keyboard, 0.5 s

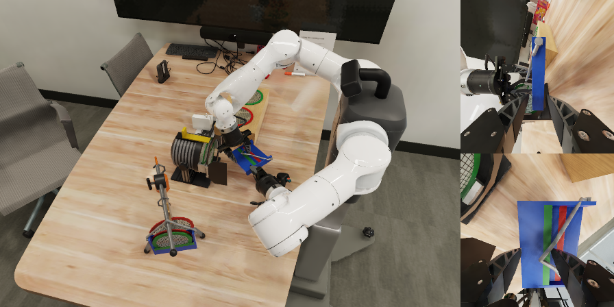R 47 911 869, 34 93 -12, 85 -25 47, 54. L 86 906 792, -41 27 87, 35 93 -12, 33. Camera 1042, 0 71 70, 100 0 0

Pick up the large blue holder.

R> x21 L> a22 f15 w46 z2
